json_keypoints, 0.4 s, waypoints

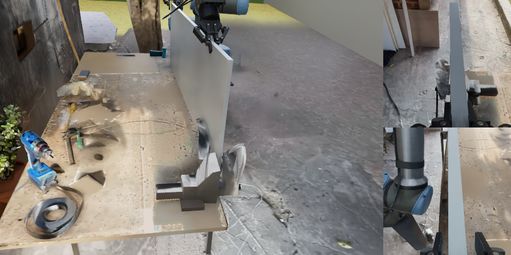R 273 112 408, 4 71 -71, 100 -5 0, 40. L 329 1177 473, 4 74 -67, 100 -6 -1, 18. Camera 681 2200 804, -23 -82 -53, -97 24 6
{"right": {"points": [268.7, 27.3, 493.1, 243.3, 113.5, 408.1, 302.8, 110.4, 408.1]}, "left": {"points": [324.6, 1087.9, 552.7, 348.0, 1176.0, 472.5, 310.1, 1178.1, 472.7]}}

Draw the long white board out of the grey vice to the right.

{"right": {"points": [268.2, 25.3, 492.9, 242.7, 111.4, 408.1, 302.0, 108.4, 408.0]}, "left": {"points": [324.7, 1080.7, 561.1, 339.9, 1170.7, 482.5, 319.9, 1171.8, 482.5]}}
